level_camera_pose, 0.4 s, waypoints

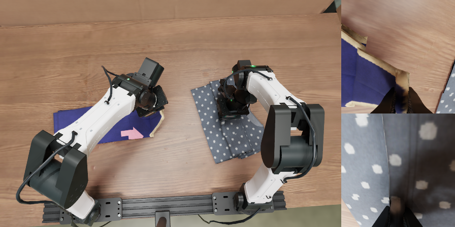R 194 798 236, -24 95 -21, 96 26 10, 12. L -38 740 260, 29 95 14, 87 -32 36, 12. Camera 828, 0 95 30, 100 0 0
R549699309476595479596526510012 L491685315529595514587468536012

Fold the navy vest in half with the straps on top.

R549699309476595479596526510000 L502700319502597526591488539000
